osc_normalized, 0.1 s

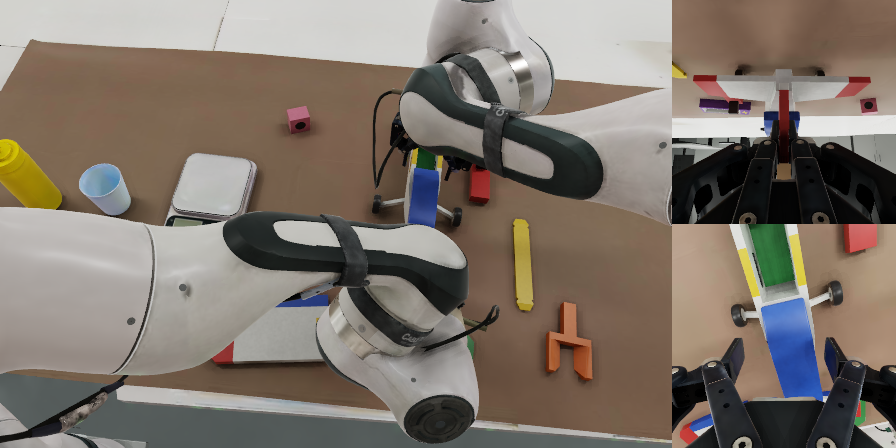R 515 -116 163, -1 -1 -100, -31 -95 1, 73. L 350 -106 153, 81 -4 -59, 5 100 1, 9. Camera -4 8 856, 49 3 -87, 9 -100 2

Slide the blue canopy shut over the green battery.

[-0.040, 0.002, 0.003, -0.003, -0.001, 0.039, -0.65, 0.000, 0.000, 0.000, 0.000, 0.000, 0.000, 1.00]
